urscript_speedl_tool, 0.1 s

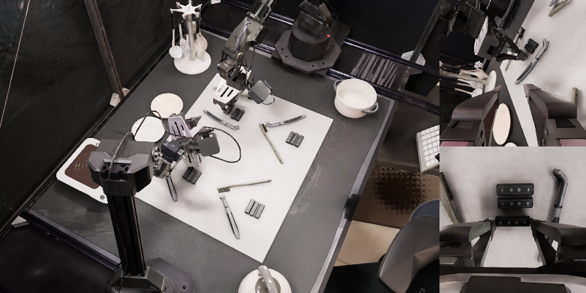R 31 966 800, 0 100 -1, -50 -1 -87, 40. L -53 913 696, 39 36 85, 28 83 -48, 29. Camera 989, 0 83 56, 100 0 0

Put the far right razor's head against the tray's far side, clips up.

speedl(in_tool([0.006, -0.004, 0.012, 0.04, 0.01, -0.02]), a=5) # right
rq_move(255) # right
speedl(in_tool([0.000, 0.000, 0.000, 0.00, 0.00, 0.00]), a=5) # left
rq_move(127) # left
